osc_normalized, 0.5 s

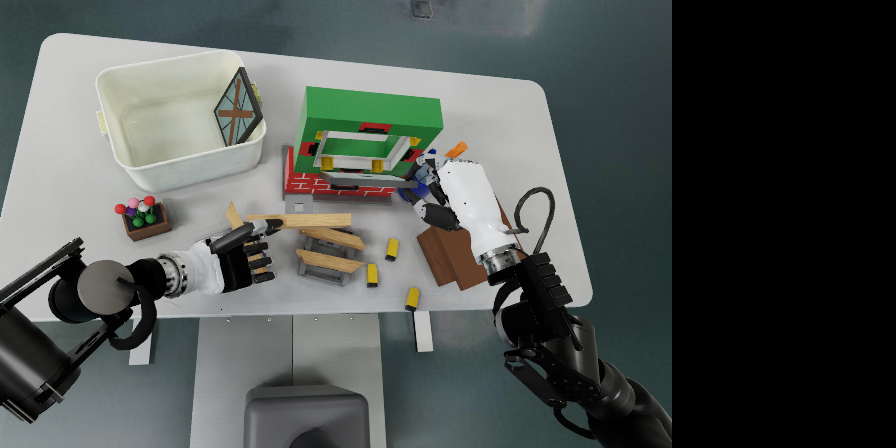R 443 -44 223, 27 83 -50, 86 3 51, 10, tips -62 127 173, -72 161 191, -67 123 143, -86 121 132, -107 126 124. L 379 140 187, 64 -75 20, 13 -15 -98, 18, tips 31 116 190, 33 172 200, 40 128 150, 61 130 141, 82 136 135. Camera 195 170 748, 31 -19 -93, 0 -98 20

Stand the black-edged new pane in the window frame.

[0.005, 0.011, -0.005, -0.016, 0.002, 0.008, 1.00, 0.000, 0.000, 0.000, 0.000, 0.000, 0.000, 0.000, 0.000, 0.000, 0.000, 0.000, 0.000, 0.000, 0.000, 0.000, 0.001, -0.001, 0.002, -0.002, -0.005, 0.001, 1.00, 0.000, 0.000, 0.000, 0.000, 0.000, 0.000, 0.000, 0.000, 0.000, 0.000, 0.000, 0.000, 0.000, 0.000, 0.000]
